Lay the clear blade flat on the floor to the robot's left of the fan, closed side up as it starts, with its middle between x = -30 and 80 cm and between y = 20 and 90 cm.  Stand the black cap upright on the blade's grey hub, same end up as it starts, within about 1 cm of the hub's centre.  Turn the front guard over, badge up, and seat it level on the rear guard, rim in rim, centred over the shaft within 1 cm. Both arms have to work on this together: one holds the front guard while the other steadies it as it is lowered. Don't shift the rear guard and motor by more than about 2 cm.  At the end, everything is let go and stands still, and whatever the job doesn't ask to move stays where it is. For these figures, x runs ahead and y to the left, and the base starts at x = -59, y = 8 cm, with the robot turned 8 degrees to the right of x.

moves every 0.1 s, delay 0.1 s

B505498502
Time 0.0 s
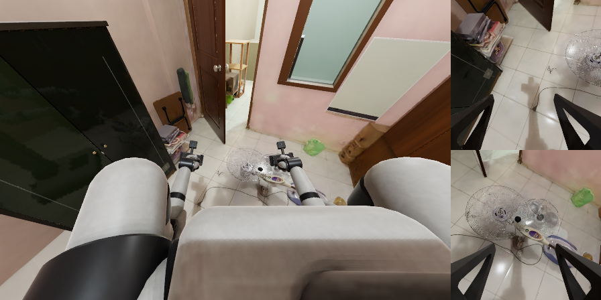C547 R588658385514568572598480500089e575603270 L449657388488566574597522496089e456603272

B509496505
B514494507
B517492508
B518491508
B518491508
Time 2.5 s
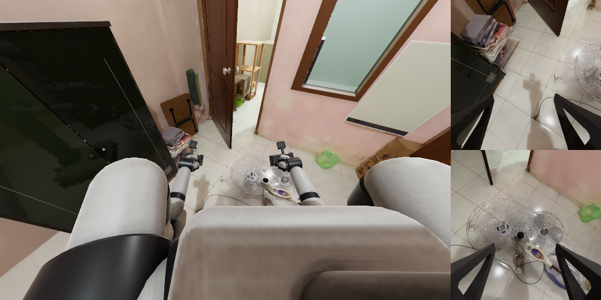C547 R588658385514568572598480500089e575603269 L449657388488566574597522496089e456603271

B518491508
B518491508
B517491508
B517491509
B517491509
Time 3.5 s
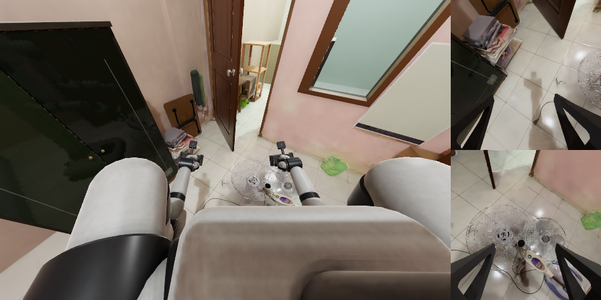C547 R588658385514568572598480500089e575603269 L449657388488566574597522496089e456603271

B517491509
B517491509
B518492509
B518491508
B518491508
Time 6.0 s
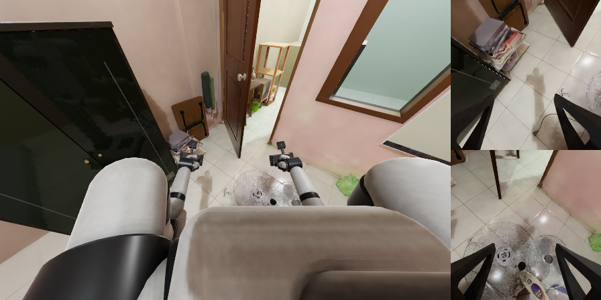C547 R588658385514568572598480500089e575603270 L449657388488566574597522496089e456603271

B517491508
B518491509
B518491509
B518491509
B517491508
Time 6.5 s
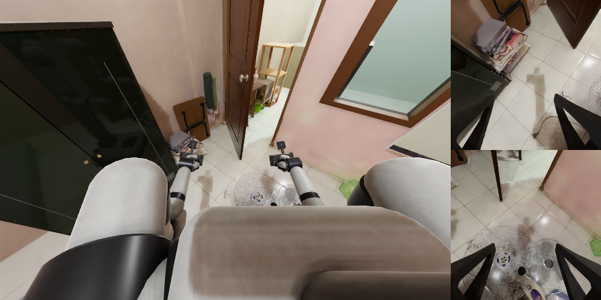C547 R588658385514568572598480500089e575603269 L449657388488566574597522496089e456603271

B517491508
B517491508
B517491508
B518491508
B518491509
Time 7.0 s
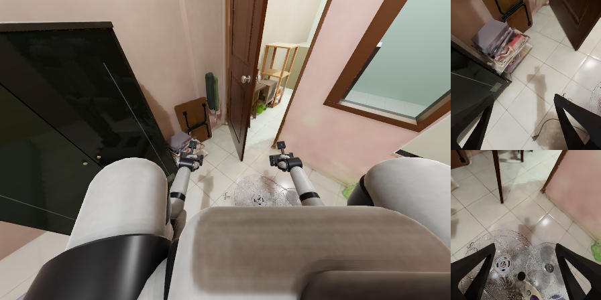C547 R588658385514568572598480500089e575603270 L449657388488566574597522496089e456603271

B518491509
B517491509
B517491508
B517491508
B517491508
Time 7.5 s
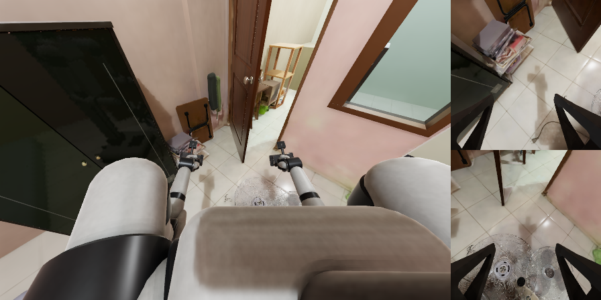C547 R588658385514568572598480500089e575603270 L449657388488566574597522496089e456603271

B517490508
B517490509
B513493506
B509495504
B504497502
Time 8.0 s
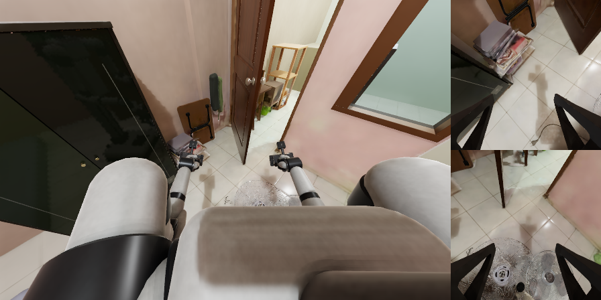C547 R588658385514568572598480500089e574603269 L449657388488566574597522496089e456603271

hold
hold
hold
R506509494500503501500 L512508495499504500500
R513518489500506501500 L524516490498508500500
R513519488499506501500 L524517489498508500500
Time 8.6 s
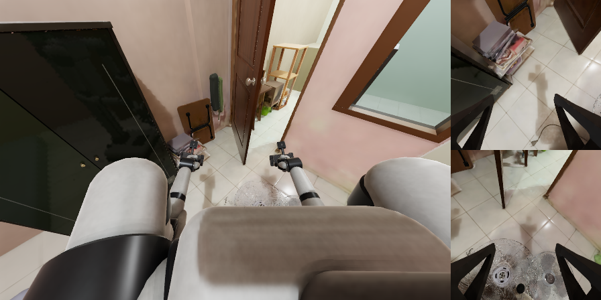C547 R590660384516568572598480497089e574603269 L453659387492567574597522491089e456603270

R514522485499507501500 L522518487498508500500
R516521486500508502500 L525518488499509500500
R518525484500509502500 L531520486498511499500
R511520486499506502500e487505497 L522517488498508499500
R510520487500507502500e485505498 L519518488498507500500
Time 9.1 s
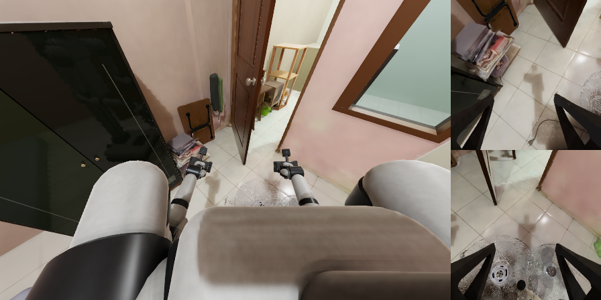C547 R598671377523569568597483485089e571605267 L465667381503569573595520477089e456604267

R513521488500507502500 L524518488498509501500
R516526484500508502500 L532521485497511500500
R513517489500506501500 L520516488498508500500
R512516490500506501500 L519517488498508500500
R514519488500508502500 L524518488498509500500
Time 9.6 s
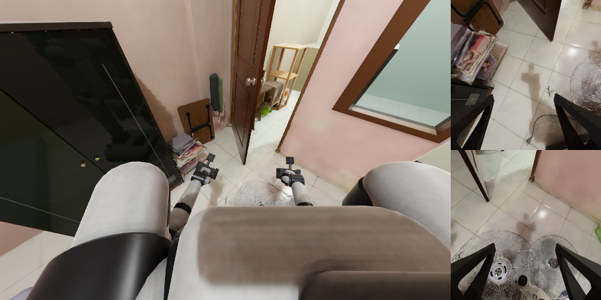C547 R603681371528570566596485476089e567606268 L476674376512570570591520465089e456604266

R519524484500510502500e491498510 L532522485497511499500
R512515491501507501500e491498509 L521514491498507499500
R508514494501505501500 L521514491499507500494
R511516493501506502500 L527515490499509500494
R519521488500508502500 L535520486498511499500
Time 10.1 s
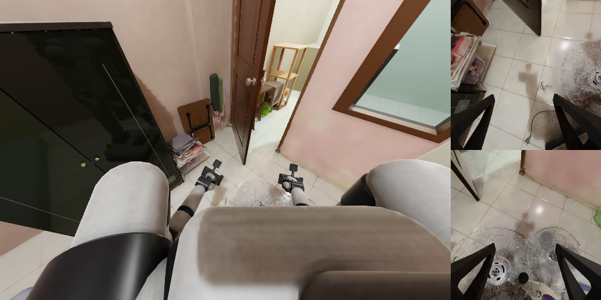C547 R611691363534571562592488463089e566604273 L487683370521573565585519451083e457605266

R514514491500506501500 L524514491498508499500
R512512494501506502500 L523514491498508499500
R517514494502508501500 L527513492499509499500
R522518490500509501500e494531491 L534517488498511499500e499525497
R518514494501507500500e491534485 L524516491499508499500e499523496
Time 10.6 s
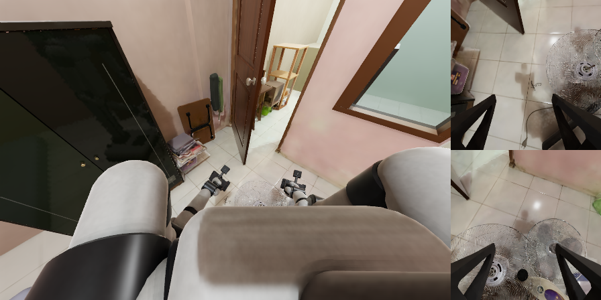C547 R619696359540571558587491452089e569598282 L501687365532574559577517438083e460604268

R513525485499506502500e493534486 L520521489498507500500e498523498
R508534480498507503500 L525524486497509500500
R514534480499508503500 L531525484497511500500
R511524487500506502500 L519519491499507500500
R512523488500506502500 L518517493499507500500
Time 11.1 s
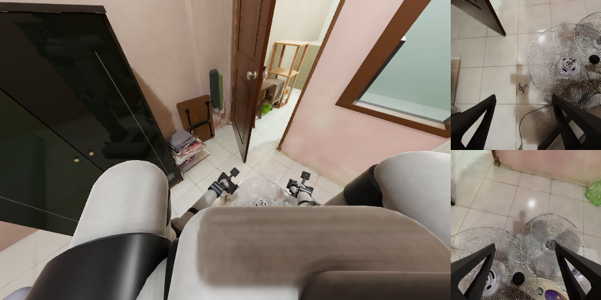C547 R625698352544573553582492443089e568600279 L513687358540576551568513428083e460604267

R517523486500508501500 L524518491499509500500
R523522490501509501500 L531523486498511500500
R516518492501507500500 L521520489498507500500
R514521489500507501500 L521519490498507500495
R517522487500508501500 L527518490498509499495
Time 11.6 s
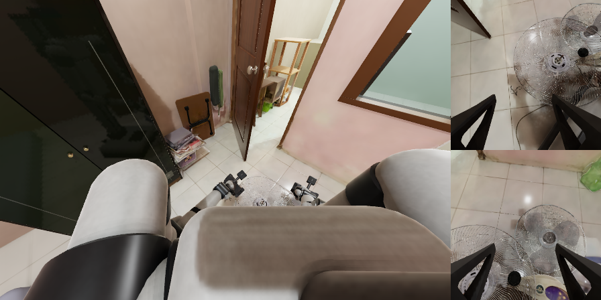C547 R630700345547575547575495434089e572599280 L523686353546577545558512419081e461604268

R523524487501509501500 L533523487498511499500
R517520489500506501500 L521520490498507500500
R514523488499506501500 L520521490498507501500
R518521489500508501500 L524520490498509501500
R524523489501509500500 L533522487498511499500
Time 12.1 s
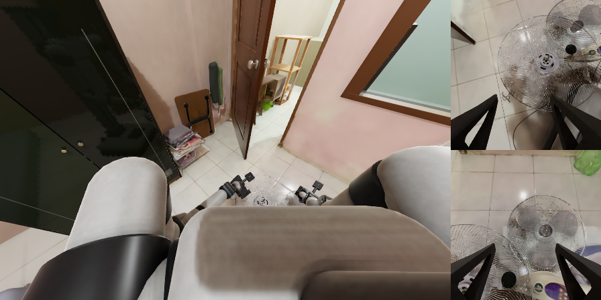C547 R638700339550576542566497425089e576596281 L536684348552578535545510411078e463603271

R517519491500506500500 L522519491498507499500
R513523488499506501500 L520520491498507500500
R515526485499508502500 L524521489498509501500
R519529482499509502500 L532523486498511500500
R517522486499506500500 L522519491499508500500
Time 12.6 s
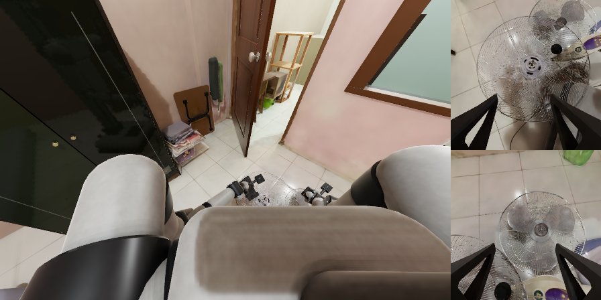C547 R646698333553577536556499417089e580595281 L548682341557578524531506405078e466602274

R513524489499506500500 L520520492499507500495
R512527486500507502500 L524521490498509500495
R510522490499505501500 L520515491498507500500
R513523489498505501500 L520516492499507500500
R509518492499505501500 L514514495499505500500
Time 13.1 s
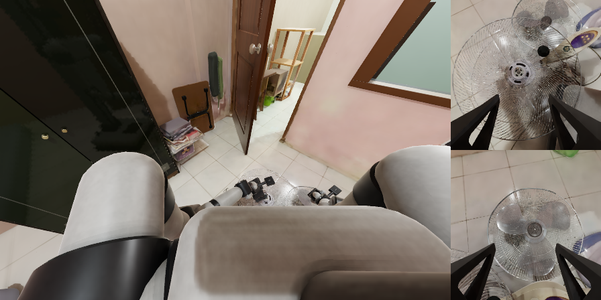C547 R651697329555577531549500413089e583594280 L557679337559579516520504402073e470601277

R510523490500504501500 L522516491499507500500
R507519495499503500500 L515512493499505500500
R507523493500503501500 L520516491498506500500
R506518495e507518498 L512512495499504500500
R509521493500503501500e509521496 L519515492499507500500
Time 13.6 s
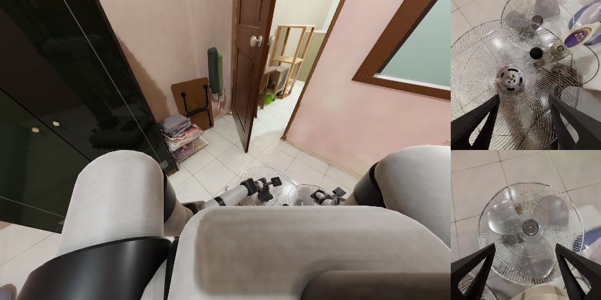C547 R654696326555578529545501411089e584593279 L565676333561579509512502401073e473600279

R509516495499503500500 L513511494499505500500
R508513496499503499500 L511507498500503500500
R504519497 L516514495499504500495
R503518498 L513513495499504500495
R503523498 L521515494499505499500
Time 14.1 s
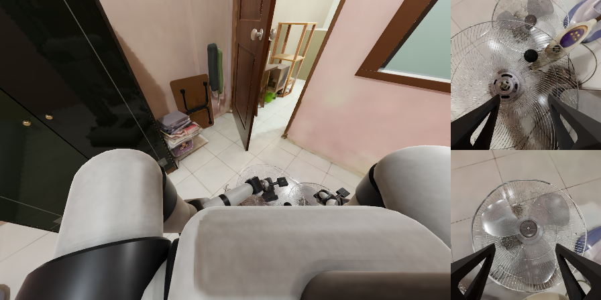C547 R657695325556578527543500410089e587593278 L572673331561579504505501400067e477598281

R505519499 L514511497
R505524497 L520516495499504500500
R504519499 L513513496
R503515500500502501500 L512508497
R502519500500501501500 L515515498500501501495
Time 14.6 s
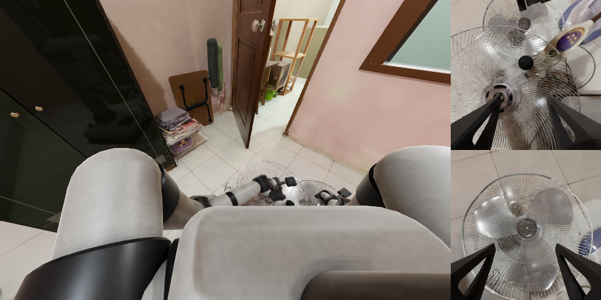C547 R658695324556579526543500410089e587593278 L578669329562579501501500400067e482597283

R504515502 L513513499500501500495
R505521501 L519514498
R504523502 L518517499
R504523503 L519519498500501501500
R502519503 L515514499
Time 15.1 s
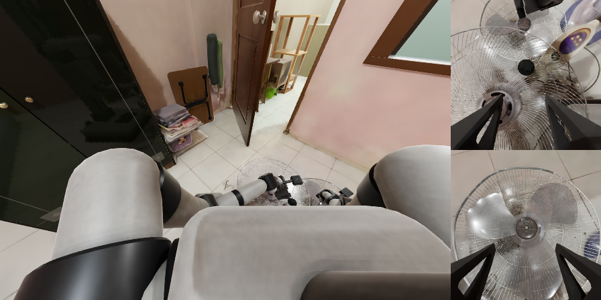C547 R660693325556579526542500409089e588591278 L586665329562579500500500400062e486595284

R502515502 L511513499
R503512502 L508512499
R502511502 L508510499
R502510501 L508509499
R501510500 L507508499
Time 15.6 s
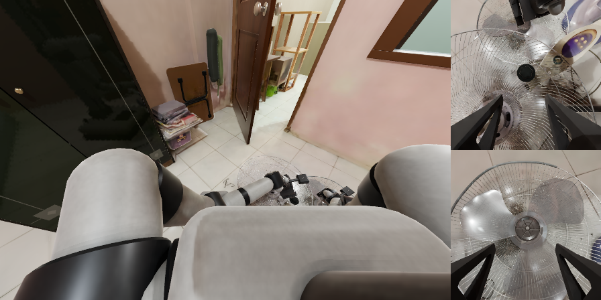C547 R661692326556578527542500409089e588591279 L590663329562579500500501400062e490594285

R501509500 L507508499
R501509500 L506508499
R501508500 L506507498
R500505500 L503505499
R500503500 L501504498
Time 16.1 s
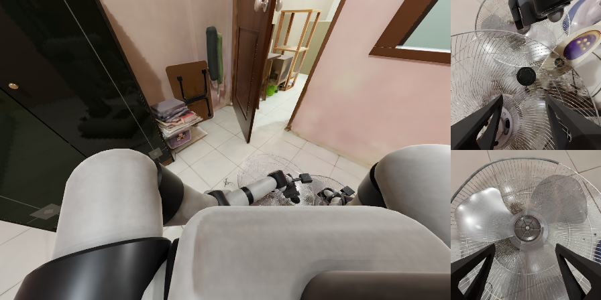C547 R661692326556579526542500409089e589591279 L593662329562579500500500400062e492593285

L500502499
L501502499
hold
hold
hold
hold
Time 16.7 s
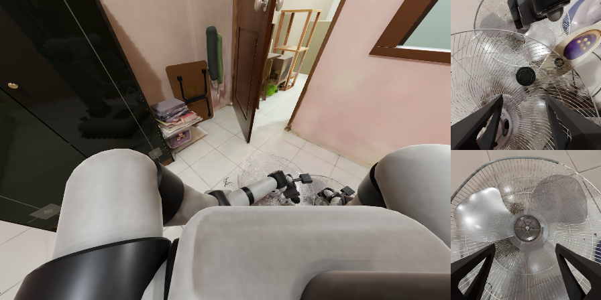C547 R661692326556579526542500409089e589592279 L593662329561579500499500400062e493594286

R504508500 L507510499500502500495
R506511502500501500500 L506510499500502500495
R510517502 L510515499500503499500
R509515502500502500500 L508511499499503499500
R511519501502501499500 L511521499499504500500
R510518504500502500500 L509516500500503500500
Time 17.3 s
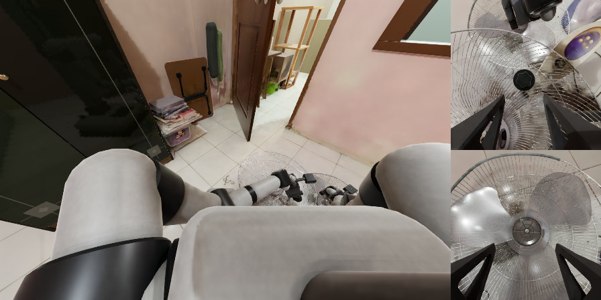C547 R664689327556579525541500409089e590589280 L597660328561579497496500400057e496592287

R511520503500501500500 L513517500500504500500
R511515506500501500500 L508512501
R512517505 L508517499499503500500
R511520504500501499500 L510517500
R510521502 L509519500
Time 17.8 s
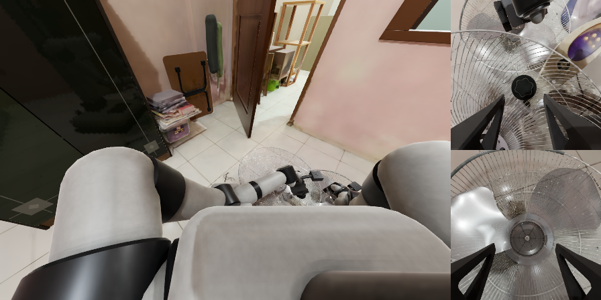C547 R669684329557578525539501408089e592586281 L601654328561579494491500400057e499588289

R508520502 L507517499500502500500
R505514502 L504514499
R505511502 L504511500
R504509501 L504507501
R504510501 L503508500
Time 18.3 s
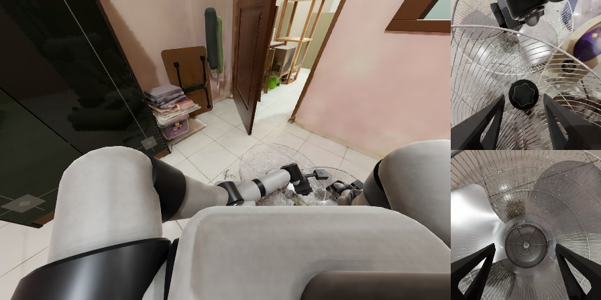C547 R671681329557578524539500408089e593585281 L604651328562579494490500401057e500587289

R503510500 L502509499
R503510501 L502509499
R503509501 L503508500
R502506500 L501506500
R501505498 L501502500
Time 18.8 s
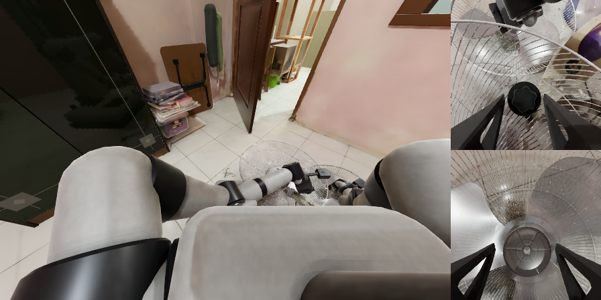C547 R672679330558578525539500408089e594584282 L605649328562579494490500401057e501586290

R500504497
R499503497
R499503498
R499503498
R500502498
R500502499
hold
R499502498
R499503498
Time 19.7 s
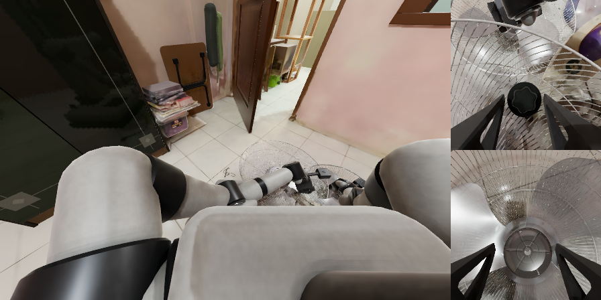C547 R672679331558578525539500408089e594585282 L605649327561579493489500401057e501586290

R499502498
R500502498
R500502498
R499502499
R499502499
R499502499
R500502499
R500502499
R500502499
R499502499
R499502499
R500502499
R500502499
R499502499
R499502499500501501460 L500501500500500500460
R499502499500501501460 L500501500500500500460
R500502499500500500460 L500501500500500500460
R499502499500500500460 L499502499500500500468
R499502500500500500460 L500502500500500500468
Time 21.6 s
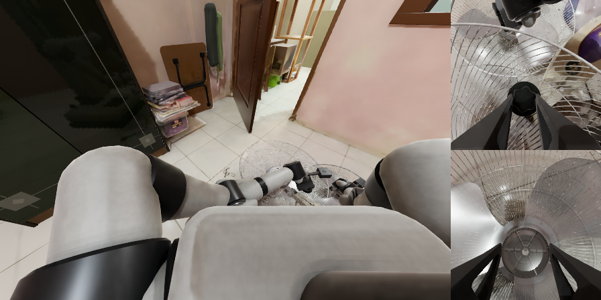C547 R672679330558578524538500408069e594583283 L605648328561579494489500401033e501586290

R499502500500500500460 L499503500500500500468
R503491500501499499490 L500496500
R507479502503497497490 L500491500
R512468507504495496490e489535451 L497483500e495492501
R522459516505496494490e486560430 L495477501e491492502
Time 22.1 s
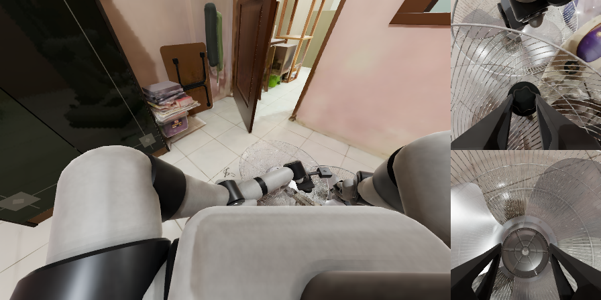C547 R672677328558578525541499409069e596577288 L605646328561579494489500401033e500586290

R534460516505498496490e493557437 L490471501
R544464497500499494490e503529465 L490466502
R553473474495502494490e512509488 L489467504
R536484484496502496490 L491484502
R515468508500498499490 L482484506500496498490
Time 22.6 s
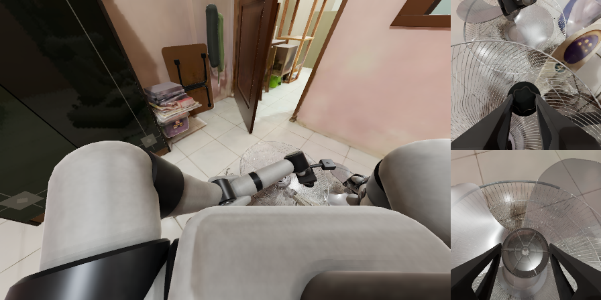C547 R687665330561575526540499408069e597583279 L601630329562578495490501401033e493586292

R506448514501495502490e489529479 L469479510499492498490
R509442501499496500490e489524481 L464482514500491497490
R507455493498498499490 L466491518501491497490
R499468498498498501490 L467498516500490498490
R498482497 L476501511500492499490
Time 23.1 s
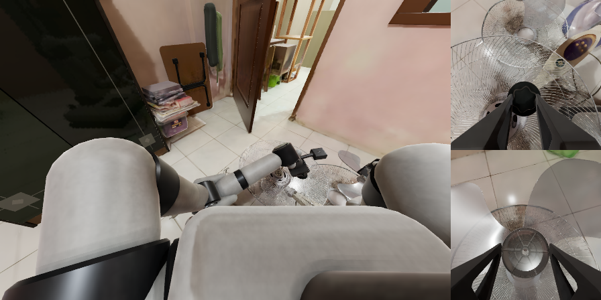C547 R687641336555577531548502412069e595587276 L586622334565576502502500400033e483590291

R502474497499500500490e494501507 L477499513500492498490
R501465499499499500490e493499510 L474497514500491497490e480507494
R499458504500498500490 L467496520501489497490
R499467509502498500490 L476501513501492499490
R492474506 L477499513501492498490
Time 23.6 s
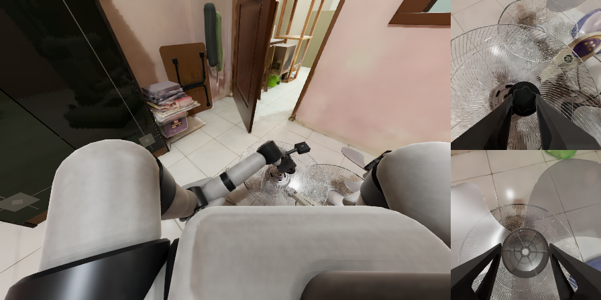C547 R687628335554579530549499413069e593587278 L575621340567574510515500401033e474593288

R485479503 L476498512501492498490
R483479504e480506513 L474497515501491498490
R486484502e481504515 L478501512500493499490
R490488504 L486501508500495499490
R491489507 L488500507501495499490
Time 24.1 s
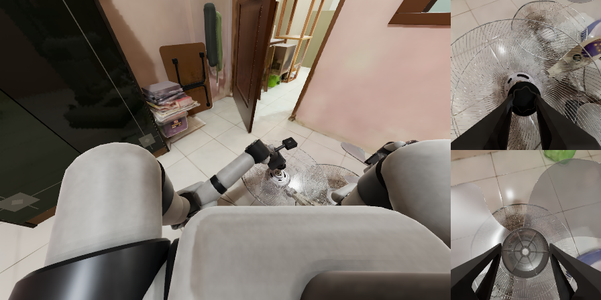C547 R679621337553579529549499413069e587589282 L566619344568572517524500403033e469596285

R493490503 L489499507501495498490
R494490502 L488500508501496499490
R495492501e490500510 L490501507501496500490
R497492500e489499511 L492499506501497499490
R495492503 L492499506501497499490
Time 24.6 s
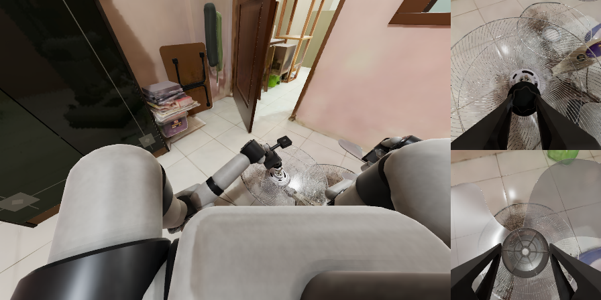C547 R676618337554579528548498412069e584589284 L562618346568570520528500404033e467597283

R495492504 L491500507501496499490
R498493501 L493500505500497499490
R500494500 L495500505
R502495500 L496501503
R502497499 L498500502
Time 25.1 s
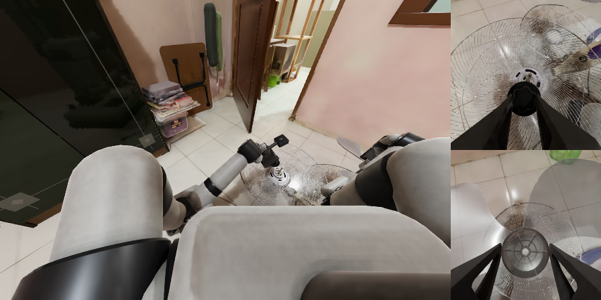C547 R673616339553579530549500413069e582589286 L560618347568570522531499405033e466597282

R502497499 L498501502
R502497499 L498501502
R503496499 L498500502
R503496499 L498500503
R502497499 L498501503
R502498499 L498501502
R502498499 L498501502
R502498499 L498501503
R502499499 L498501503
R502499499 L498501503
R502498499 L498501503
R502499499 L498501503
R502499499 L498501502
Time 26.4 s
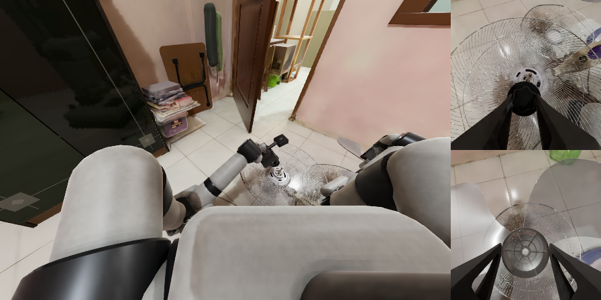C547 R673616339553579530549500413069e582589286 L560618348568570522531499405033e466597282

R502499499 L499501501
R502499499
R502499499
hold
hold
hold
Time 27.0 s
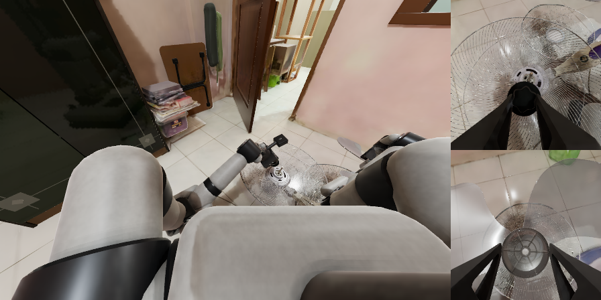C547 R674616338554579530549500413069e581589286 L560618348568570522531499405033e466597282

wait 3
B502504499
B503509498
B504513498
B505517498
B505519498
B505519498
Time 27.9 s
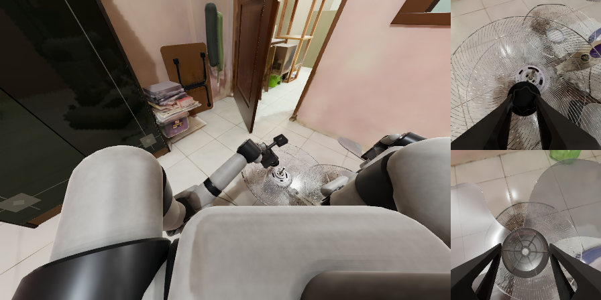C547 R674616338554579530549500413069e582589286 L560618348568570522532499405033e466597282

B504519498
B504519498
B504519498
B504519498
B504520498
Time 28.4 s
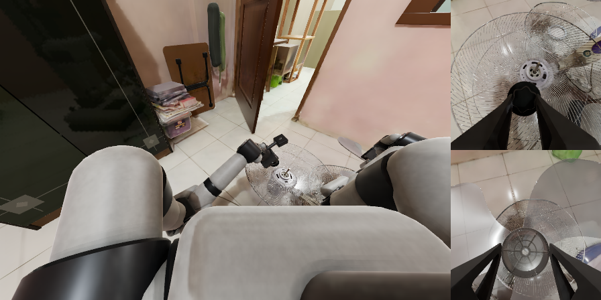C547 R674616338554579530549500413069e582589286 L560618348568570522532499405033e466597282

B504520498
B504520498
B504519497
B504519497
B504519498
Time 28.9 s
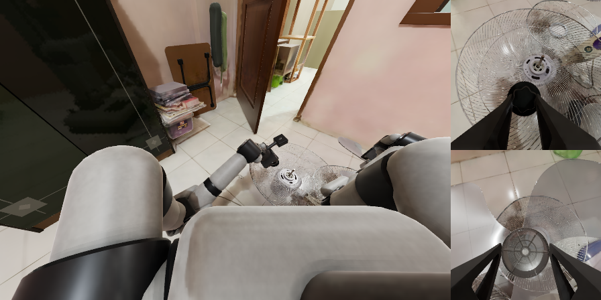C547 R674616338554579530549500413069e582589286 L560618348568570522532499405033e466597282

B504519498
B504519497
B504519497
B504519497
B504519498
